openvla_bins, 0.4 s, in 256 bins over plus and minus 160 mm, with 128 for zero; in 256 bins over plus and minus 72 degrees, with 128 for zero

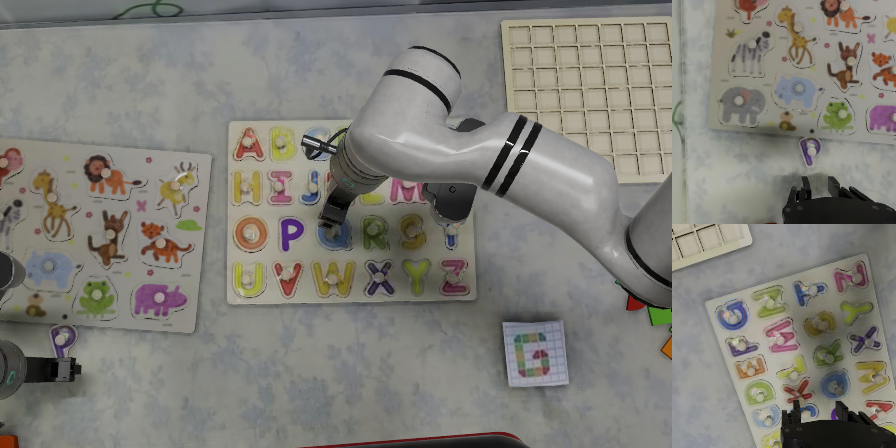R -2 -35 837, -17 16 97, -29 93 -21, 49. L -318 164 807, -1 20 98, 100 -2 1, 28. Camera 867, 0 -20 -98

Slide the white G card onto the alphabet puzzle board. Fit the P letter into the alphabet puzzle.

155 154 120 125 127 114 199 128 128 128 128 128 128 117
